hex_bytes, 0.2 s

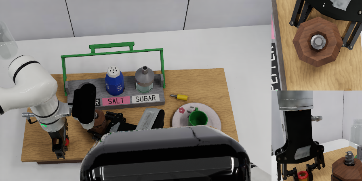R -100 830 368, -86 34 38, 41 0 91, 46. L -189 840 324, 1 100 0, 1 0 -100, 24. Camera 971, 0 87 50, 100 0 0

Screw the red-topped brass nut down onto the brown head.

800800800800800800F857F58047F18078037FFFFF
